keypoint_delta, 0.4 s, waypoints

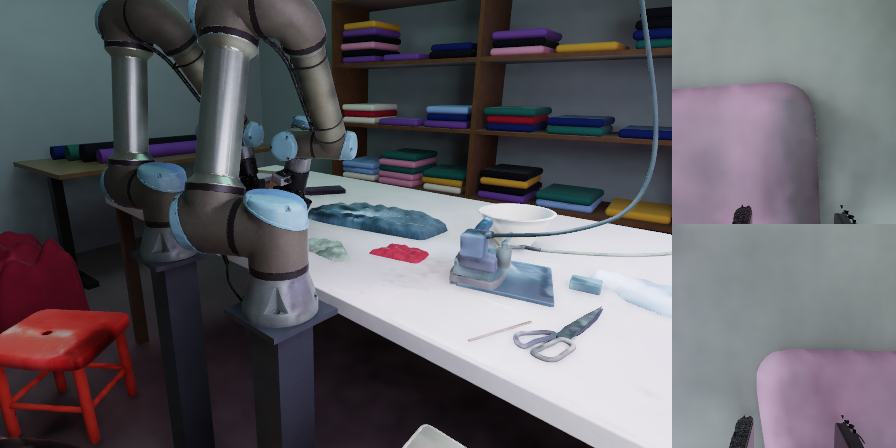R -153 388 1341, -21 97 15, -80 -26 55, 44. L -279 388 1480, 20 96 -17, -73 26 64, 44. Camera 432, 0 29 96, 100 0 0

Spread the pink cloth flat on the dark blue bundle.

R499524499496499503503501498 L499523500503499497497501503
